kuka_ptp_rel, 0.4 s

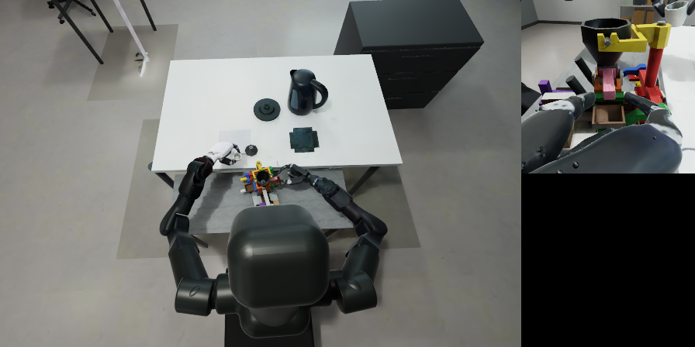R joints -37 -38 47 11 41 3 9, 466 -61 69, -21 94 -25, 98 22 -1, 31, tips -1 99 167, -3 151 182, -10 98 117, -31 99 119, -48 100 120. L joints -48 32 -24 7 28 11 -40, 548 136 123, -1 -42 -91, 90 -40 17, 35, tips -7 109 159, -6 168 168, 8 110 110, 33 113 109, 41 114 111. Camera 40 24 1092, 40 1 -92, -2 -100 -2

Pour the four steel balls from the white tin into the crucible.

R: GRIP(35.8)
L: PTP_REL {A1 0.43, A2 -3.97, A3 7.16, A4 11.93, A5 0.11, A6 0.99, A7 -0.35}
L: GRIP(0.0)
